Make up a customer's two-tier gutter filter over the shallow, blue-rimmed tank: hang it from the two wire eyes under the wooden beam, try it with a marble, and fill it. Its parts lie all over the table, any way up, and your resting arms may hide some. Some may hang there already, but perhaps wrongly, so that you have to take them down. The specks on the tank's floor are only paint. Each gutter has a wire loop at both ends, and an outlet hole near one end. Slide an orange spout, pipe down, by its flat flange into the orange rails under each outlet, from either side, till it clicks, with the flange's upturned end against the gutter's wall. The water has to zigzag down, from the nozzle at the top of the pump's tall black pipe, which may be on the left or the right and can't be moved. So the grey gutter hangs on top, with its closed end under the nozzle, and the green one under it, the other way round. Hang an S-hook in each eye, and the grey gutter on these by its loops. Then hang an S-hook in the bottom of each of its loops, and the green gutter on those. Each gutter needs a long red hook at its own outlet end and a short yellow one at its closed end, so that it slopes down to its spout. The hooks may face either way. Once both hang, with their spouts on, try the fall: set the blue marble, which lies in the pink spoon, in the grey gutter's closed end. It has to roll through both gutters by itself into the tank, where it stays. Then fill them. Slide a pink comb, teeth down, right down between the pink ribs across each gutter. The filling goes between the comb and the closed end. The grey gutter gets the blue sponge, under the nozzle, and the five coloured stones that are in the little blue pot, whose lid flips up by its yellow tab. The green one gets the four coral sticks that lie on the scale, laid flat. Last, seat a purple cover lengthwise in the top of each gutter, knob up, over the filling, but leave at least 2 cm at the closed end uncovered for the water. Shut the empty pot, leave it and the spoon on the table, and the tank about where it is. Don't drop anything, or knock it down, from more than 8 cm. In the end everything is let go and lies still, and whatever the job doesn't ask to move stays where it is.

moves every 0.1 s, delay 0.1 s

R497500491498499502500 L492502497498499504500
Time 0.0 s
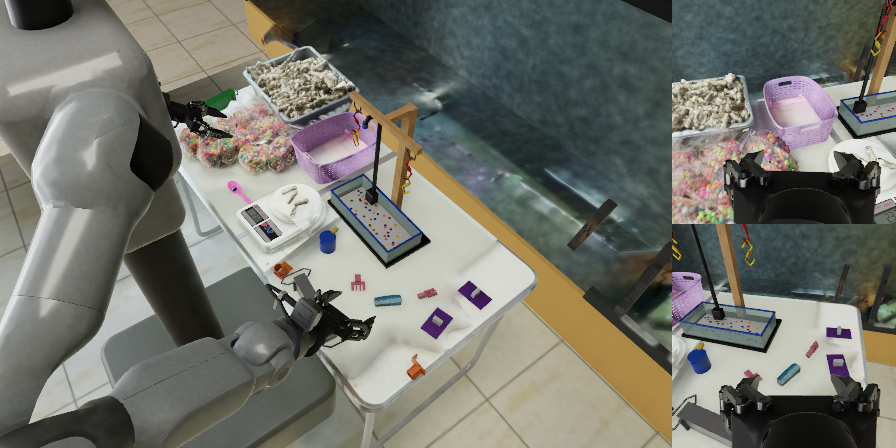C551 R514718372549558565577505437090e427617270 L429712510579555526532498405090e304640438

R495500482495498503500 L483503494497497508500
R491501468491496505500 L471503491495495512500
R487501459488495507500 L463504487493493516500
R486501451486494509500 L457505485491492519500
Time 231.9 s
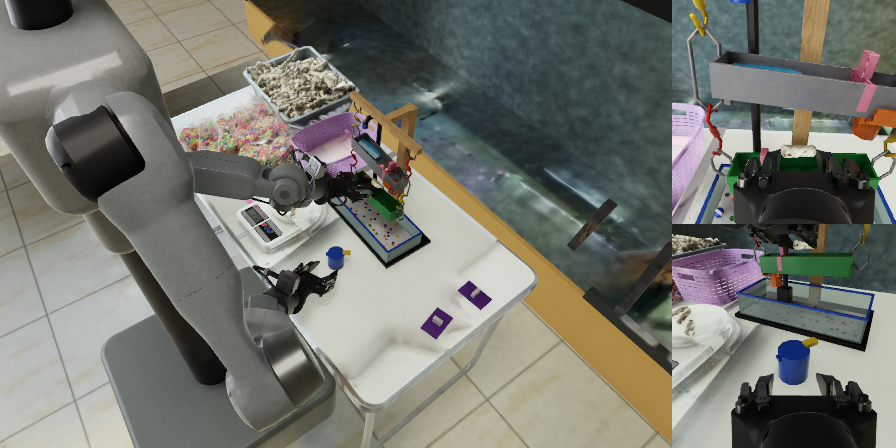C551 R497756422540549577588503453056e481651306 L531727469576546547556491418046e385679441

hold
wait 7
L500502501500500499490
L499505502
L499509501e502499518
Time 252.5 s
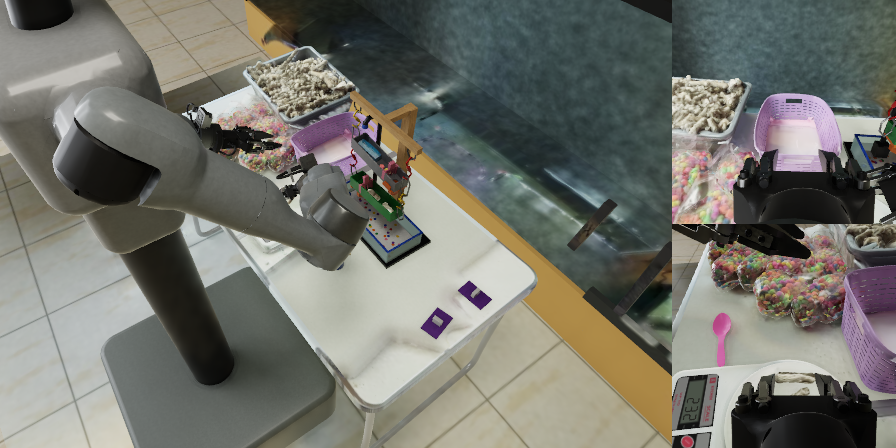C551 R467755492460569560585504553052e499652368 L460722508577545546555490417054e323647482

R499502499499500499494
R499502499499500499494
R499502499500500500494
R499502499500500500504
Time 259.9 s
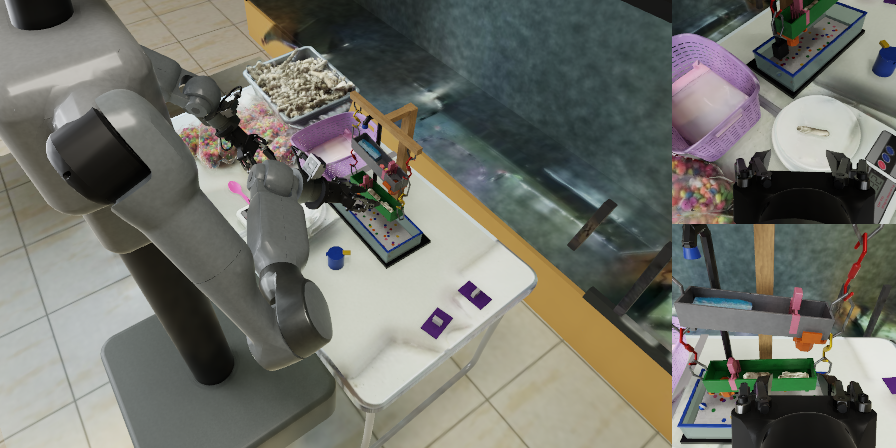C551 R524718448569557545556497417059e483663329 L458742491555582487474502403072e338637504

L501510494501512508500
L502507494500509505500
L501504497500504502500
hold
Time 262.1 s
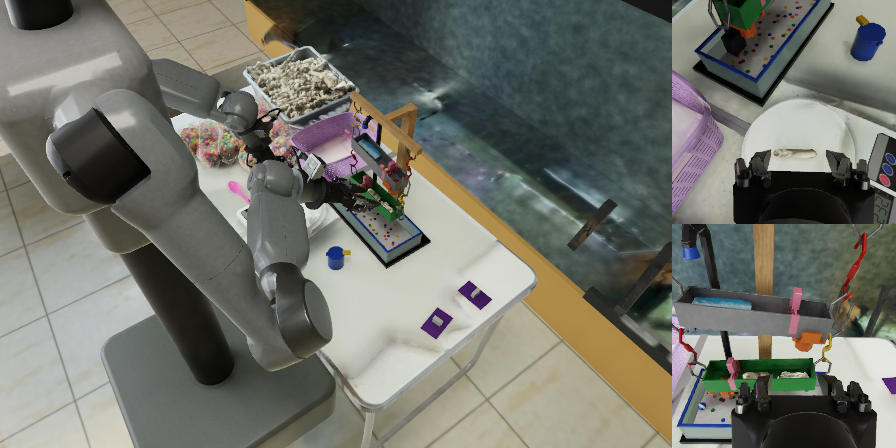C551 R524718448569557544556497417059e483663329 L470756481543588479458499409072e358651503

L501502502500500500494e504498503
L500501503500500500488e503497504
L500500503501500500488
L499501504501500500488
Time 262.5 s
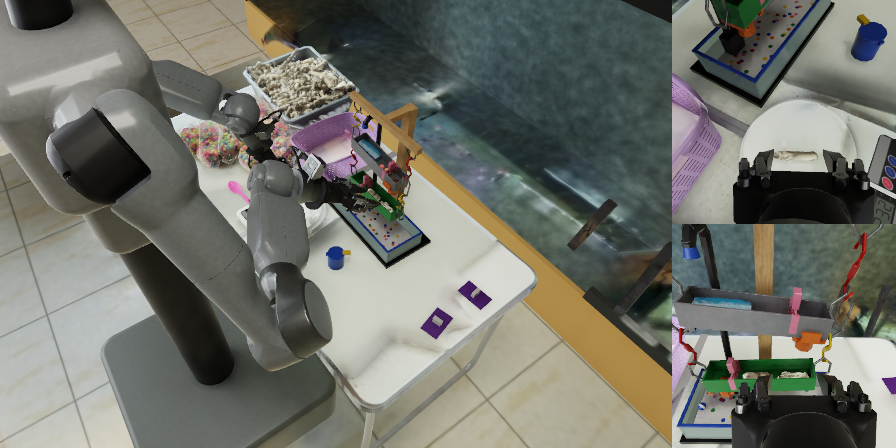C551 R524718448569557544556497417059e483663329 L471757481543588478458498409062e359651503

L499500503500500500488
L499500503500500500488
L499500503500500500494
L499500503500500500494
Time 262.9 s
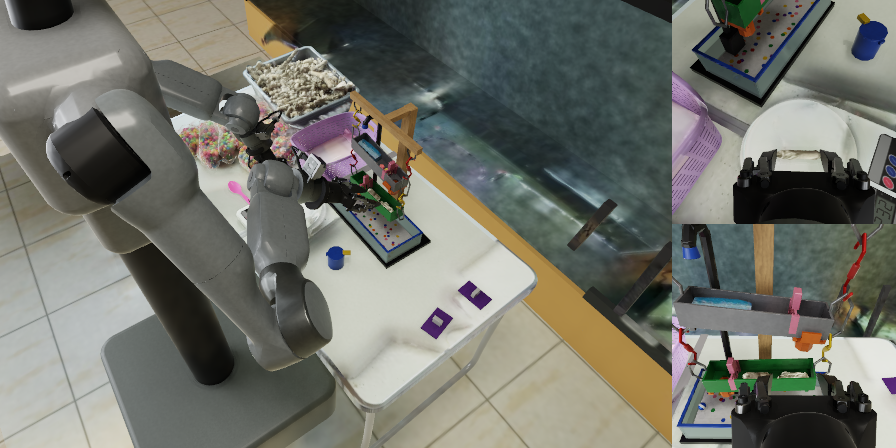C551 R524718448569557544556497417059e483663329 L471757481543588478458498409057e359651503

L499500503500500500494
L499500504501500500504
L499500504
L499500503
L499500502
L499500503
L499500502
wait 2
R498500492 L500490502
R497501483 L500480502
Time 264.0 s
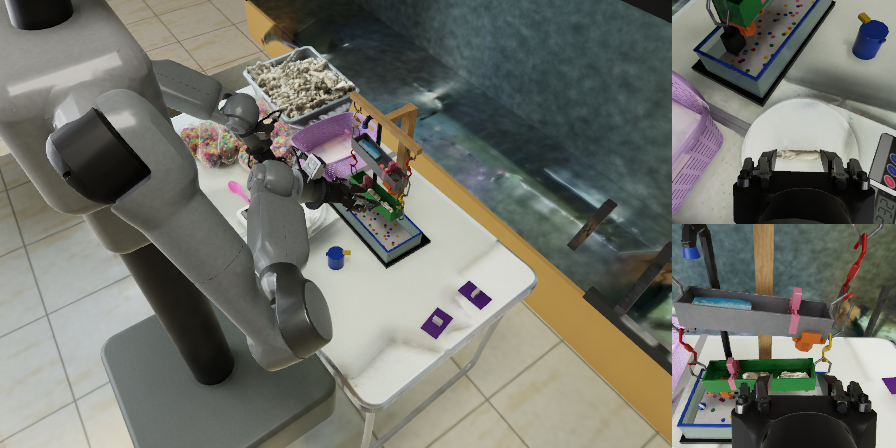C551 R524718448569557545556497417059e483662328 L470757482543588479458499409057e359650503

R495502468 L504466501499499499500
R493503458 L507457500499498498500
R502504452 L516451498500494496500
R512505451 L523448495500491494500
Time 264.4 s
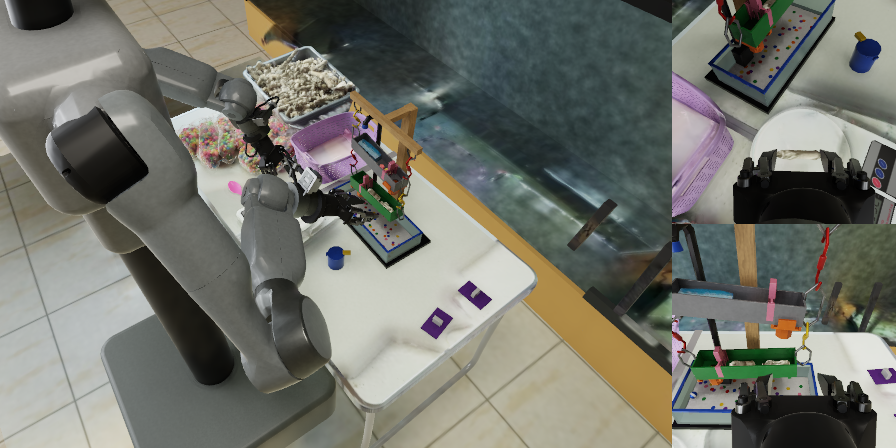C551 R523718436569557545556498417059e483658318 L471744483544588481461499408057e356647506

R528504462 L536458487498485490500
R537503475 L545469487498480488500e512508497
R538500485 L549479482498478488500e518523485
R535498490 L552482482499477487500
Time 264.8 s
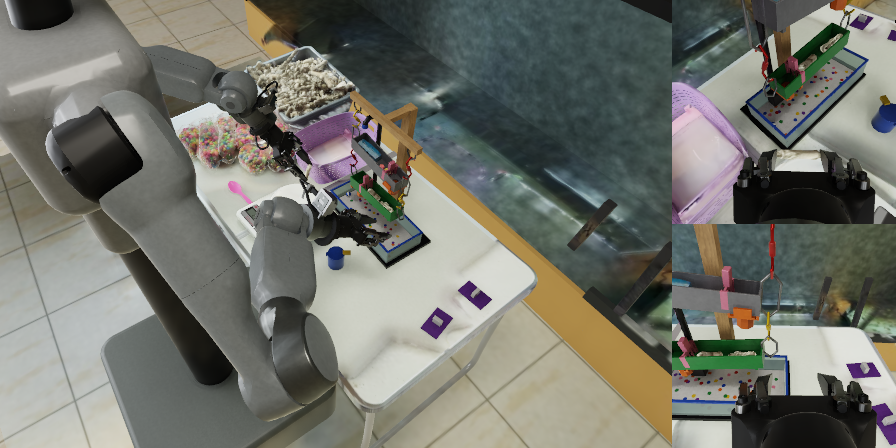C551 R531720424568558545557497418059e485649307 L487729481559581493485503401057e357650503

R526499494 L553484480498476486500
R520498495 L551485482497476487500e529539457
R511498498 L550486485497476487500e536533457
R506498499 L551487487499476488500
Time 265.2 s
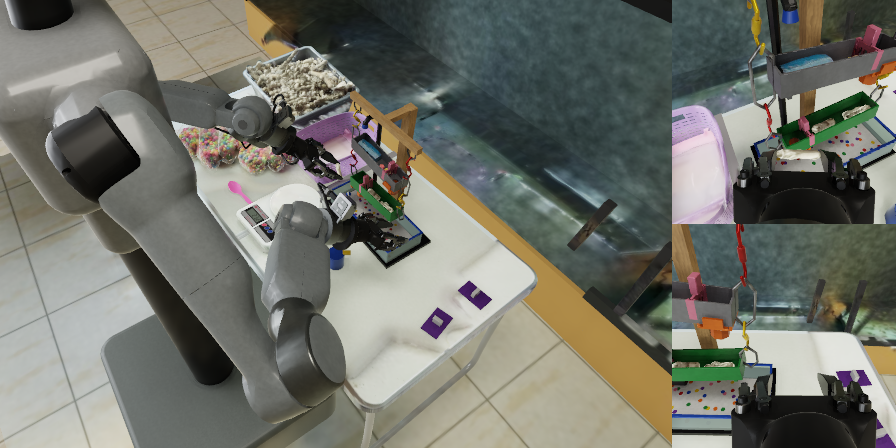C551 R540720422569557545556497417059e487646306 L508721476572567516521501402057e368665487

R502499500 L548495485498477488500
R502499500 L544503487498478489500
R502499500 L529520494499484494500e535508470
R502499501 L519530494499491497500e527502485
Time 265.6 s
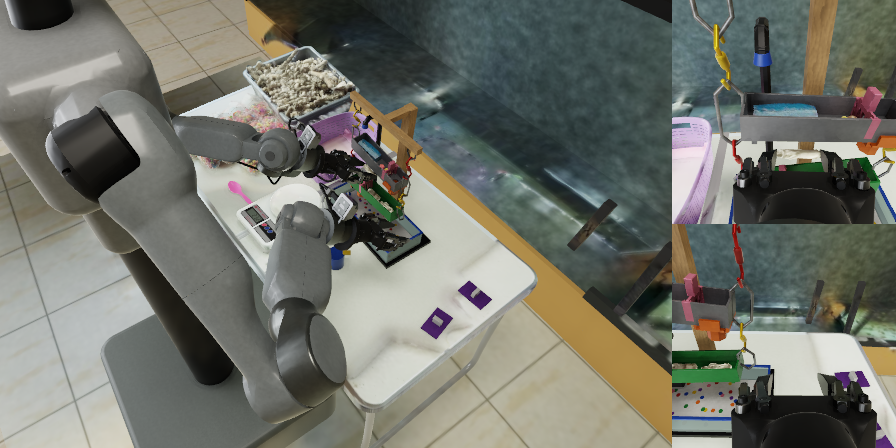C551 R540720421569557544556497417059e488646306 L527718471575555538550493413057e383675468

R502499501 L509527502500495499500
R502499501 L506520499500497499500
L504509499
L502505498e505499502
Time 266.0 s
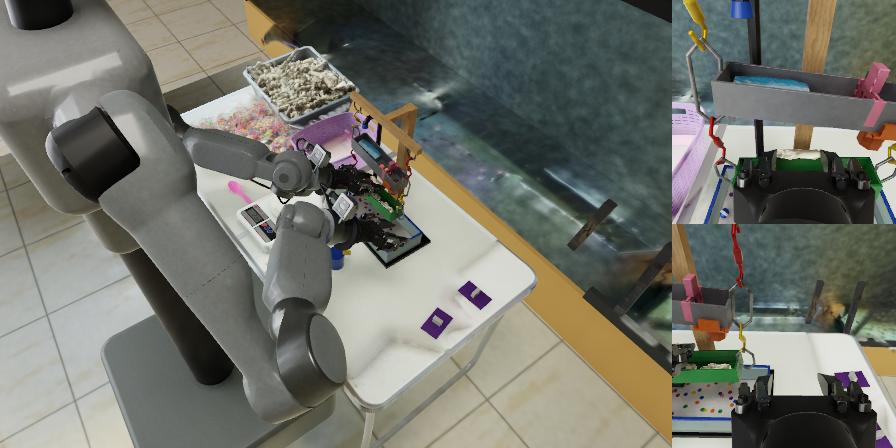C551 R541720421569557544556497417059e488645306 L531727470573553543556491417057e390675464

Le504498504
hold
L500501502
hold
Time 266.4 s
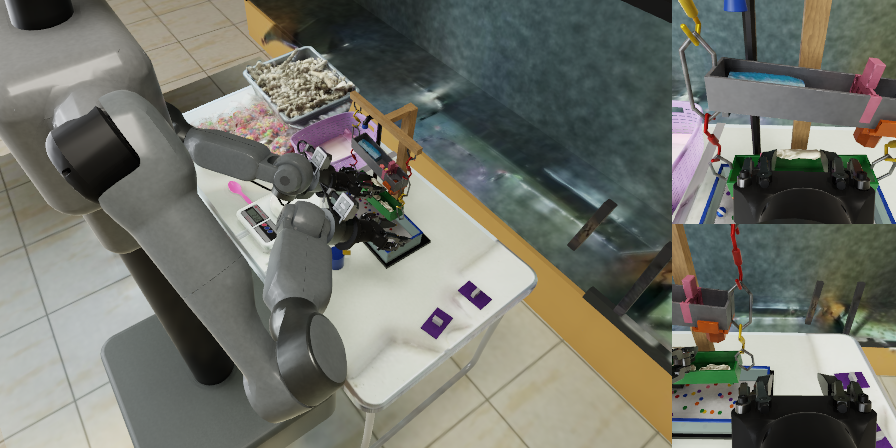C551 R541720422569557544556497417059e488646306 L532727470573553543556491417057e391675464

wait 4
L500501499501499499490
L500502498502499498490
L501507496
L500511495e505498505
L500511496e506497507
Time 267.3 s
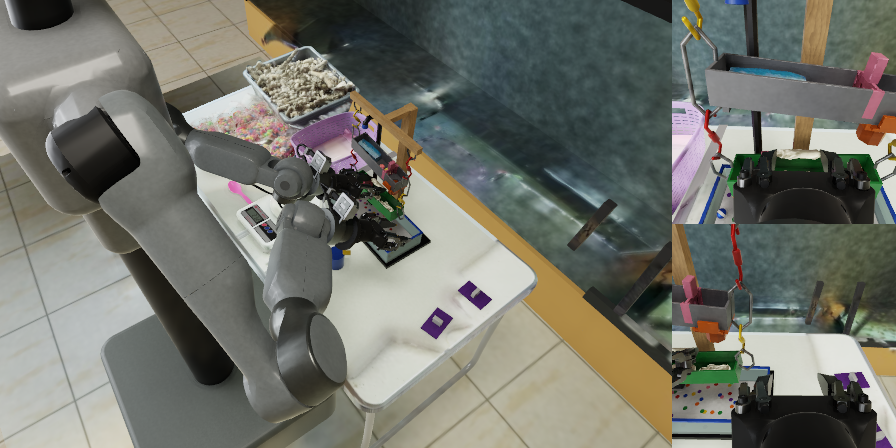C551 R541720422569557544556497417059e488646306 L532729470573551545556491418057e392675464

L501509499
L500506501500500500514
L500502499500500500507
L501499498500500500505
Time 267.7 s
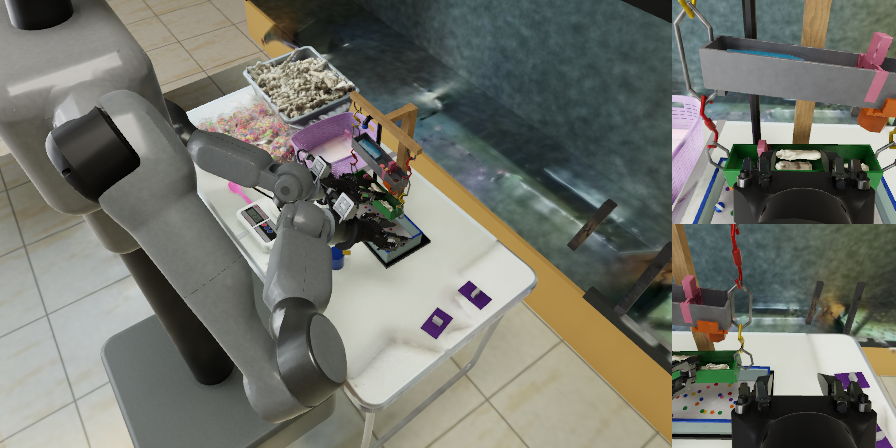C551 R541720422569557544556497417059e488646306 L532732470573551545556491418061e393674465

L501500498
L501500498
L501499498
L501499498
L501499498
L501499498
L501499498
L501499498
hold
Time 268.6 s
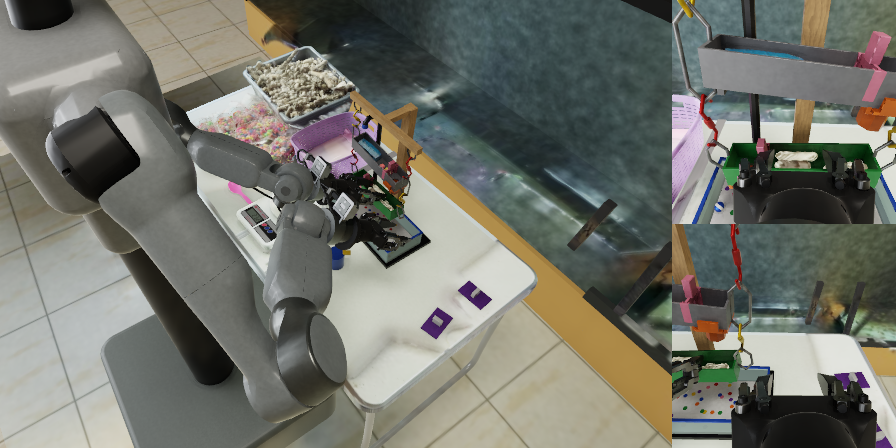C551 R541720422569557544556497417059e488646306 L532732470573551545557491418064e393674465

hold
hold
hold
R502505495500506502469 L495492497
R504510491501511504469 L491485494
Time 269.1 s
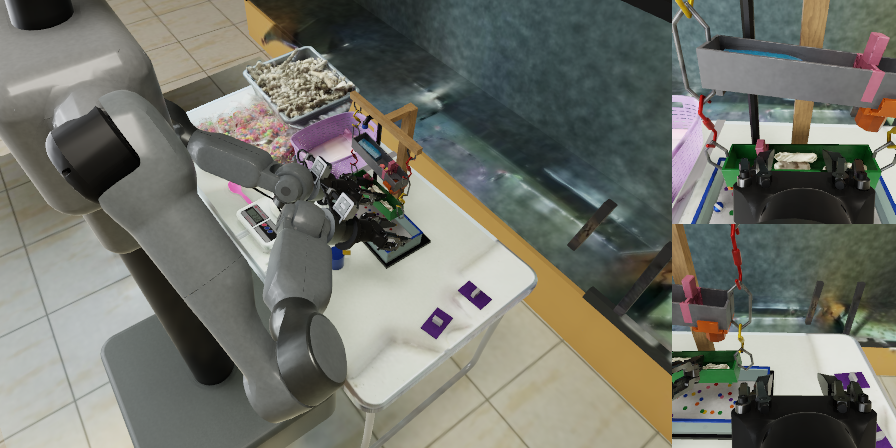C551 R541720421570557543555497416055e487646307 L532731469573551545557492418064e393674465

R506518487502519507478 L485482490
R507525481502525509494 L480484488
R507528482502527510500 L473483490499505500500e474497520
R507529482503528511500 L468482494500509501500e467492531
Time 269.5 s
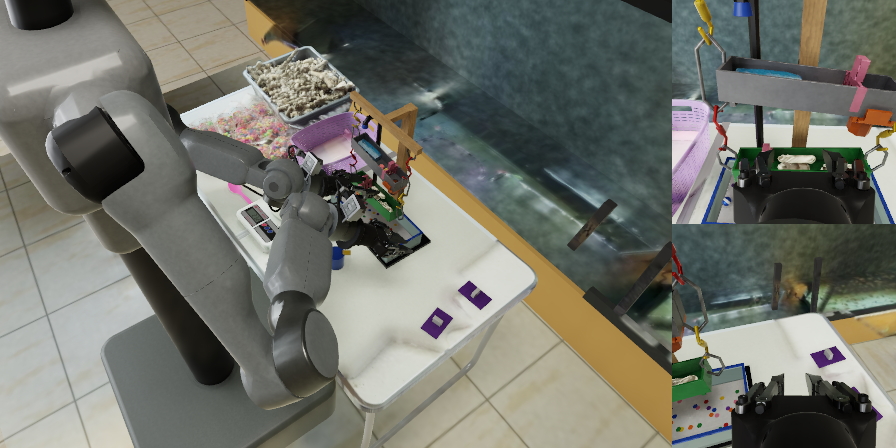C551 R545727414574563523528503404028e484654313 L525725465574551544556492417064e386674468

R508528482503529511500 L462479510501518503500
R510527481503529510500 L460478515500527504500
R510526482503529510500 L460475532503529504500
R510526481502530510500 L468472533502530504500
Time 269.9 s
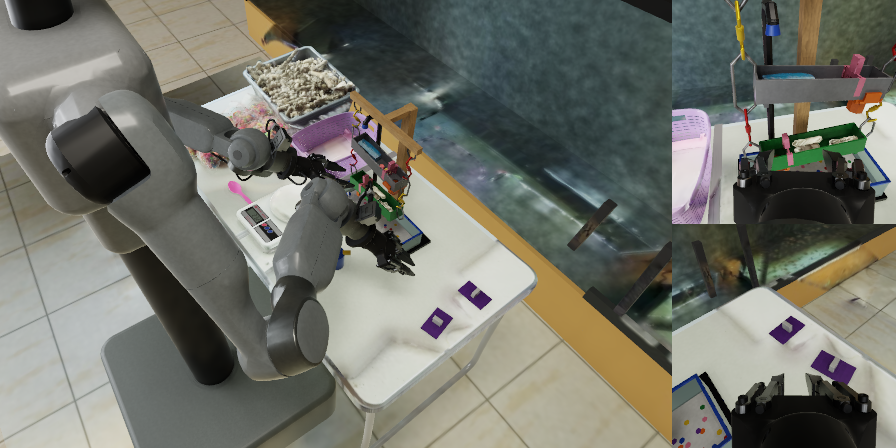C551 R548738405567574496486508401028e480663326 L510719469580555522529495405064e369664489

R511524483502528510500 L479473540502530504500
R510524484503527510500 L487475550503529505500e484443545
R509520485502523508500 L497479555504526505500e499456532
R507516488501519506500 L503482558503522504500
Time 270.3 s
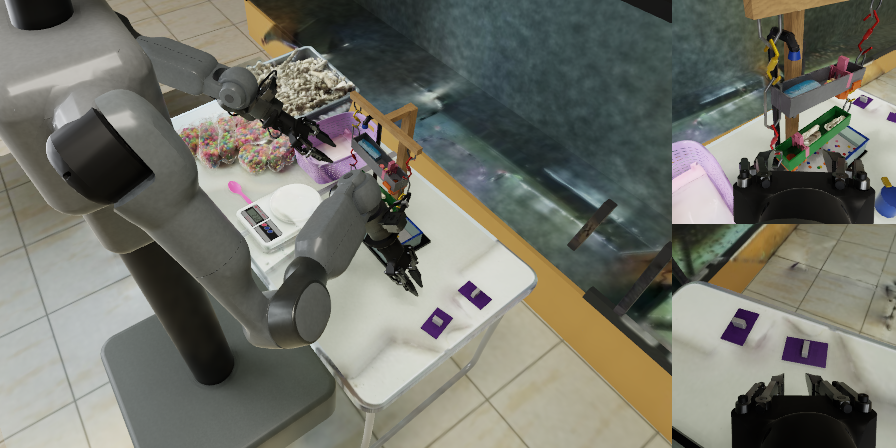C551 R551748398551583475449506414028e480667338 L501710482578561486485497401064e359641511

R505512492501514505500 L505486551502518503500
R504509494501510504500 L503490546502515503500
R502504497500505502500 L502494532502511503500
L503496525502507502500
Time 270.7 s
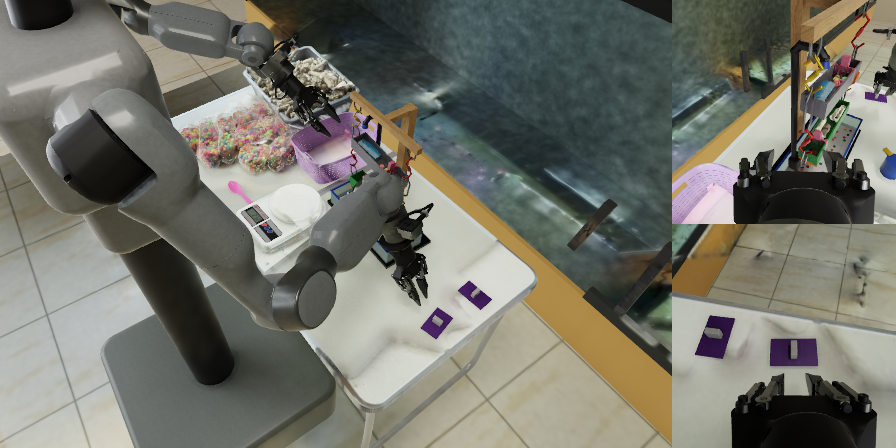C551 R553753395540586468434503425028e481667346 L502704498569565467459498409064e364632518

L502498510500503501500
L500500506
hold
hold
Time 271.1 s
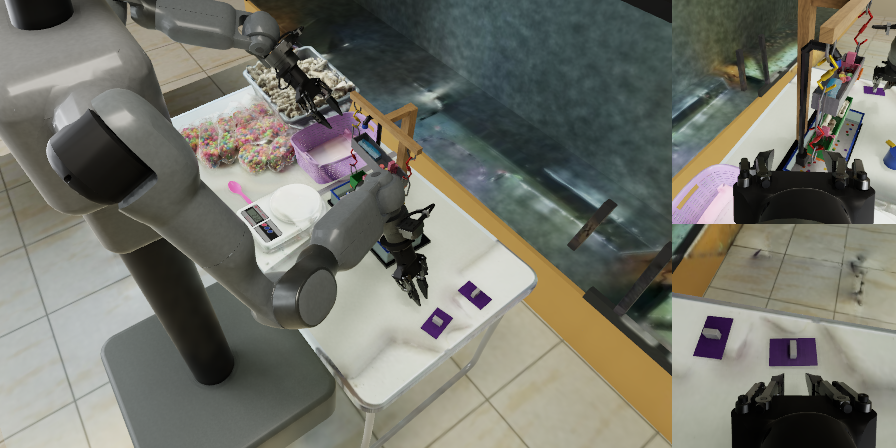C551 R553753395540586468433503425028e481667346 L503703503567566465455498411064e368630519

hold
R507504493
R514507487501500499500
R519512481
R520515478
R514518481
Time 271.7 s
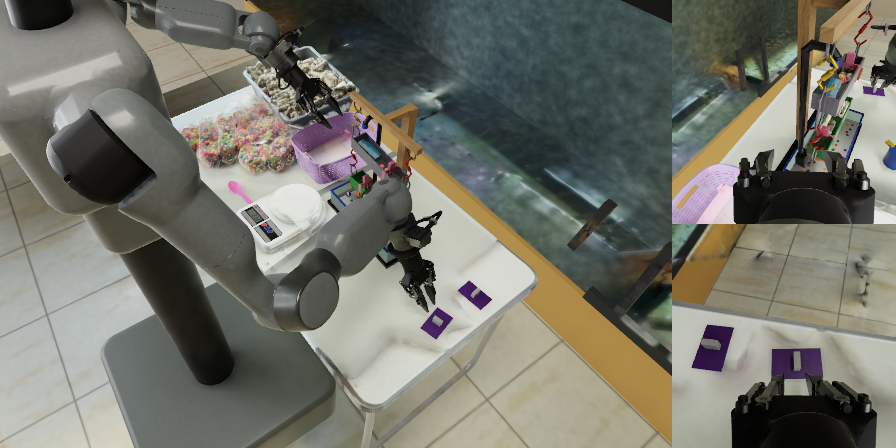C551 R559756391541586469434505425028e482667345 L503703503567566465455498411064e368630519

R512517487
R507514493
R504511496
R502505499501500500472
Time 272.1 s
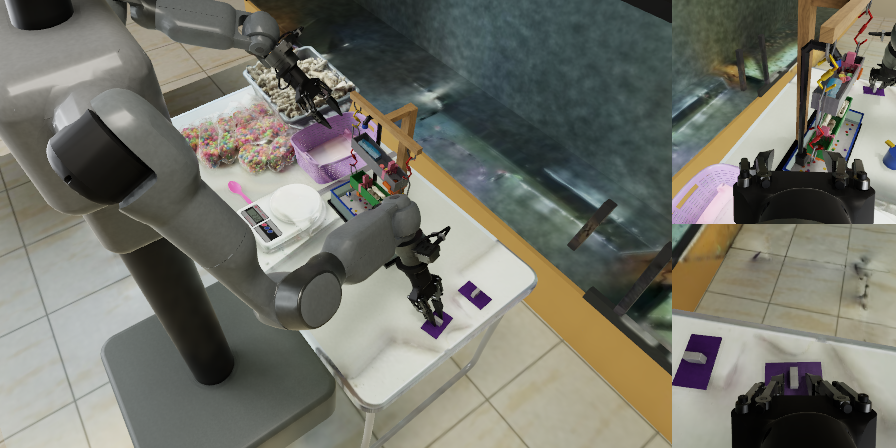C551 R563762386541586468433504426028e483666346 L503703503567566465455498411064e367630519

R500502500501500500472
R500501500501499500481
R499501499500500500491
R499501498500500500491
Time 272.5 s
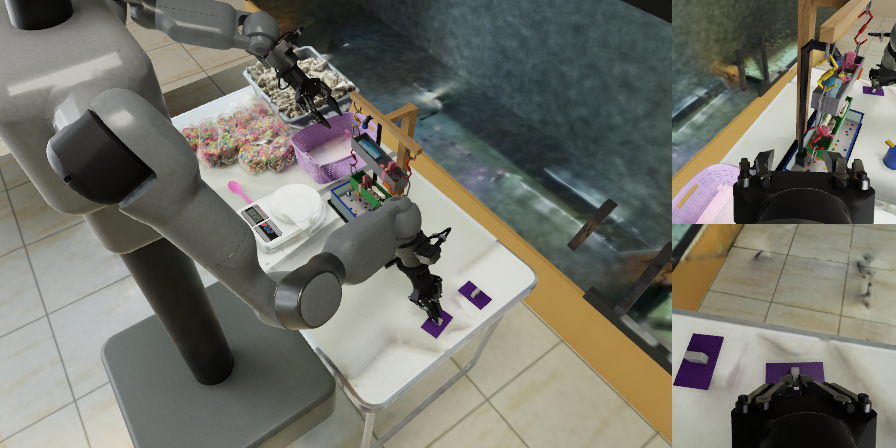C551 R564763386541586469434505425009e482667346 L503703503567566465455498411064e367630519

R499501498500500500491
R499501499
R499501499
R499501499
R499501499
R499501499
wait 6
R499491499
R499480499499500501491
R497466499500499500491
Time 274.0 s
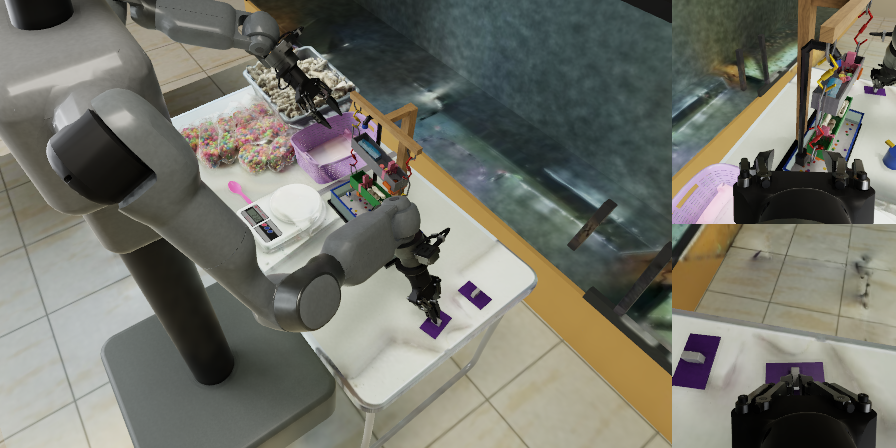C551 R562761385540586469433504426009e482666344 L503703503567566465455498411064e367630519

R494457499
R481455492503497498491
R471456488503495498491e494489448
R464457483503495497491e517464437
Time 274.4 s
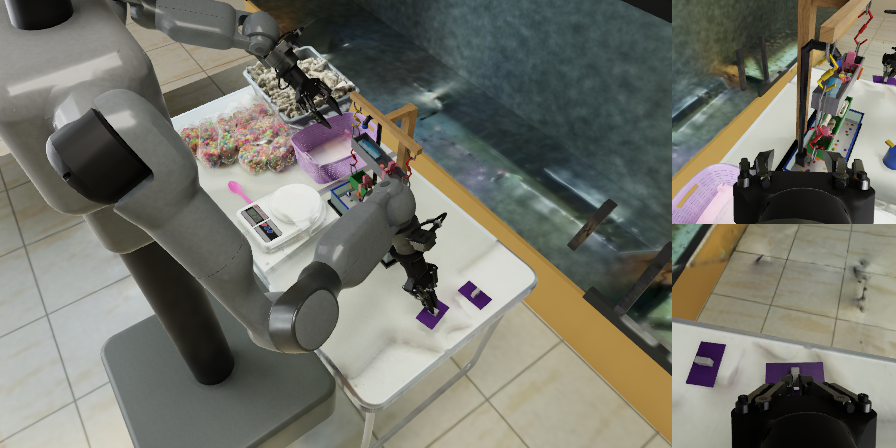C551 R556746384541586471435506424009e483663333 L503703503567566465455498411064e367630519

R466456484503494496491
R470452485501491495491
R473448491502489494491e532438460
R473449504503485493491
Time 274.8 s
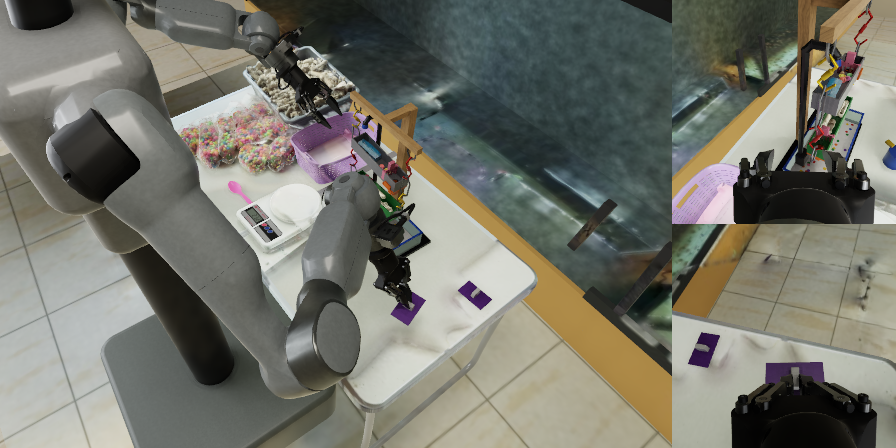C551 R540730379546586479441512420009e492646312 L503703503567566465455498411064e367630519

R472451514505483493491
R473455527506480493491
R475459534507478493491
R476464540506478493491
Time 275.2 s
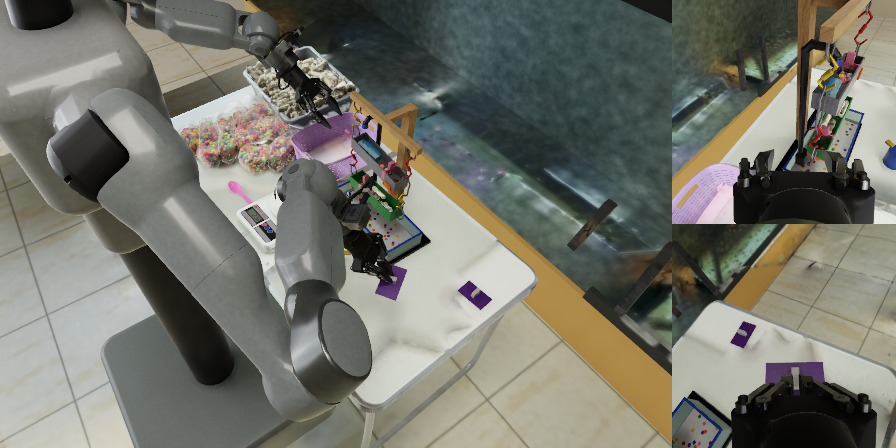C551 R530712386557582499464523410009e495633303 L503703503567566465455498411064e367630519

R478465543506478493491
R478466546505478494491
R480465546503478494491
R481464547502479495491
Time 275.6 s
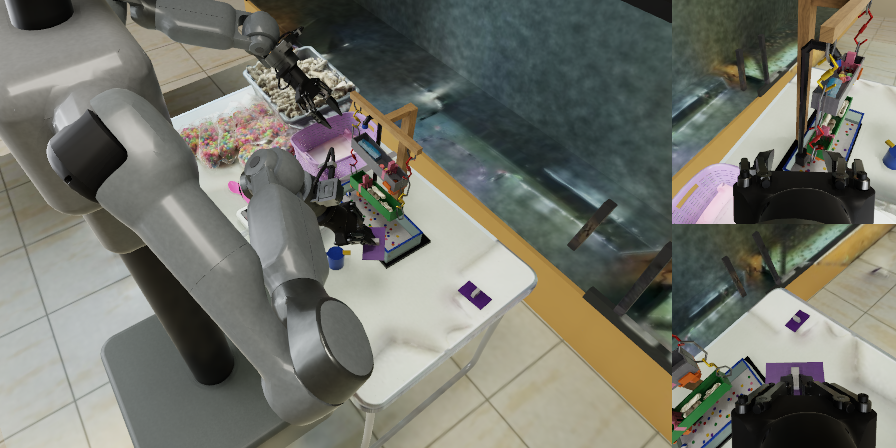C551 R521700402561576522496531405009e496632302 L503703503567566465455498411064e367630519

R480463549501480495491
R481463549499481496491
R480463551498481496491
R483463553497482496491
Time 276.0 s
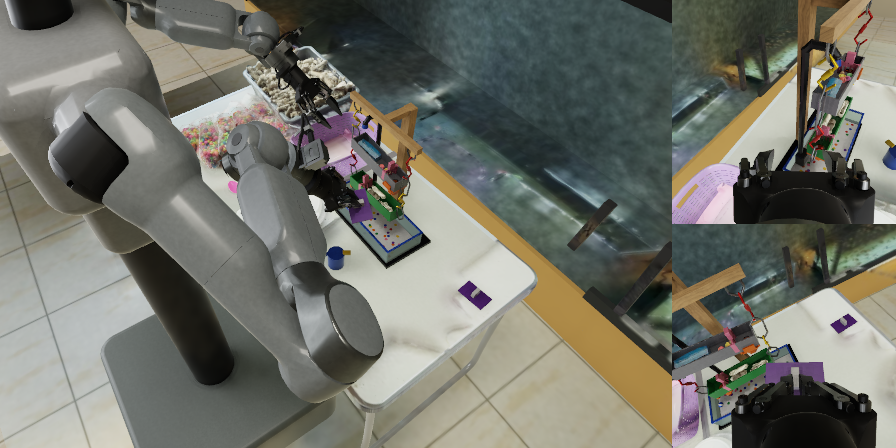C551 R513688419556574536524527407009e501633311 L503703503567566465455498411064e367630519

R484465555496482497491e557449566
R502471559495483494491
R512479564495484493491
R519500559497489496491e519480548
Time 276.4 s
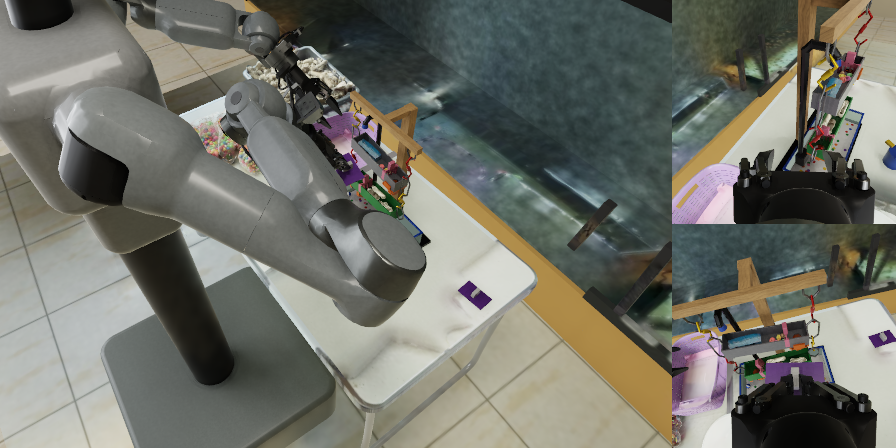C551 R509679439549576543546519413009e515625331 L503703503567566465455498411064e367630519

R525514551498493498491e514480537
R535521539497497498491
R534523535497498498491
R528522528
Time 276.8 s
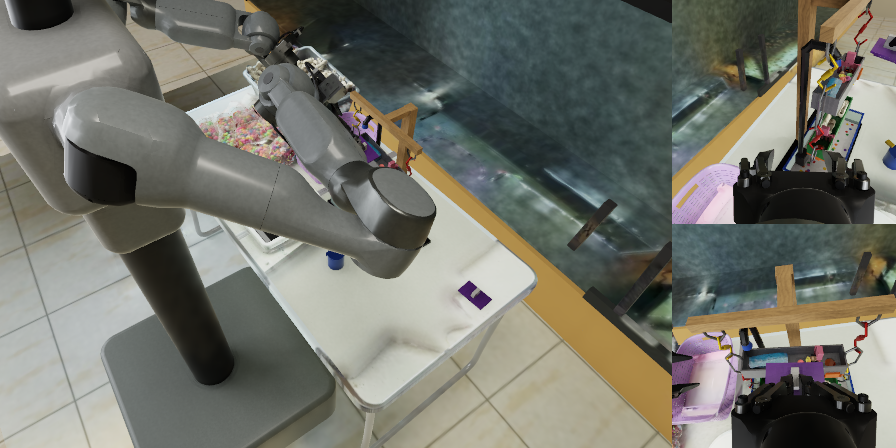C551 R519686457546577544554515417010e519621345 L503703503567566465455498411064e367630519

R523518525498499499491e503495521
R516513518e503493516
R513507514
R507501508
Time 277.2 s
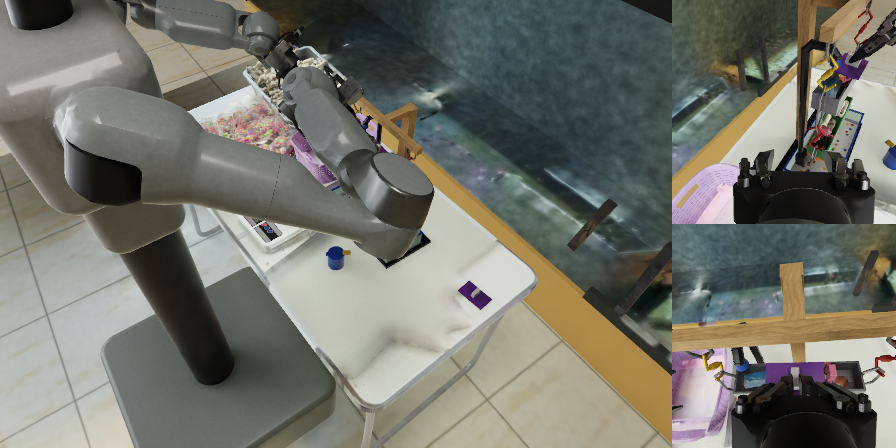C551 R526693465546578543555513417010e519621352 L503703503567566465455498411064e367630519

R503498504
R501496503
R501496502
R501496502
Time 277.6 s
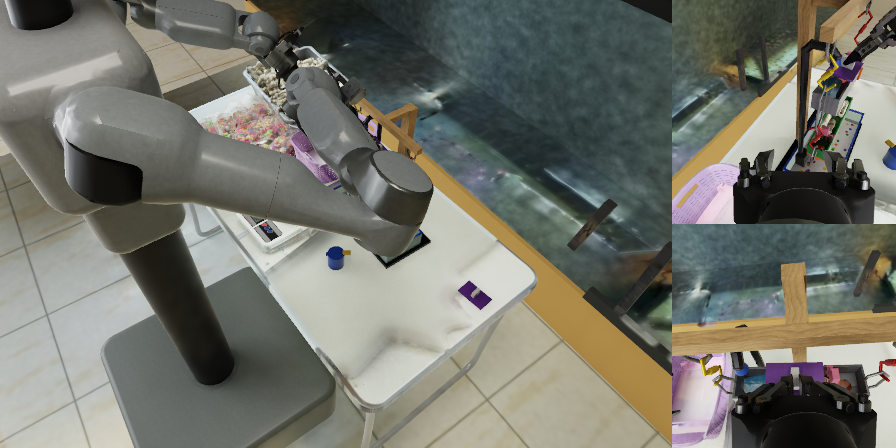C551 R527694466546578543555513417010e519621353 L503703503567566465455498411064e367630519

R501498501
R501498501
R501498501
R501498501
R501498501
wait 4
R501502502
R502504504499499500491
